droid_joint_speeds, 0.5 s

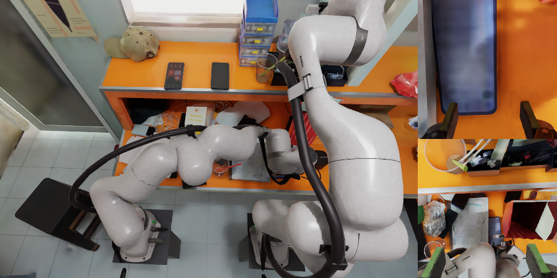R joints -1 -30 -1 -105 0 96 0, 440 -321 601, 34 0 -94, 0 -100 0, 91. L joints -51 53 -26 -80 37 128 -92, 270 -390 29, 14 -1 -99, 6 -100 2, 73. Camera -162 -32 1156, 48 2 -87, 4 -100 -1

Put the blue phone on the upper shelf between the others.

[0.00, 0.00, 0.00, 0.00, 0.00, 0.00, 0.00, 0.00, 0.00, -0.01, 0.02, 0.00, 0.04, 0.00, 0.01, 0.00]
